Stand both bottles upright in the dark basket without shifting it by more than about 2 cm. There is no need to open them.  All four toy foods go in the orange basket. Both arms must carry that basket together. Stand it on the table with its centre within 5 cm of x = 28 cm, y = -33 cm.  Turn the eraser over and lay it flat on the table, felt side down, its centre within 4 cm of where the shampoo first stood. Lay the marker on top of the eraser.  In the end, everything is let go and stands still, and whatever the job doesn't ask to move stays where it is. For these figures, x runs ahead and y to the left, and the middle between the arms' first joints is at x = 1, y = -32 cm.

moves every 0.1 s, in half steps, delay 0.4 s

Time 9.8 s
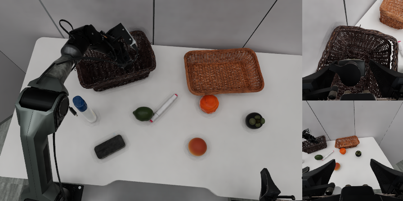C569 R585644258505549587599509489100 L478690372541587529556501417090

hold
L493484493
L485470487
L474426482500484500500
L468388479500470500500
L464362475502452500500
L461354471502442500500
L458368452502434500494
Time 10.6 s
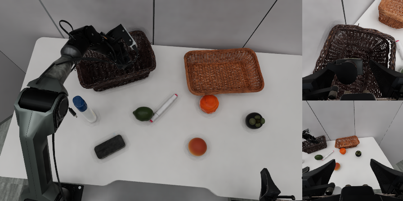C569 R585644258505549587599509489100 L477688369540587528557499418090

L454382432500432500494
L447414406500432500494
L442436391502432500500
L441464381502432500500
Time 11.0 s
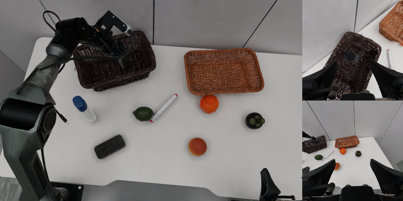C569 R585644258505549587599509489100 L472665365531587539579499439088

L443480379504432500500
L443498379506430501495
L443508377504430502495
L445526380504430502495
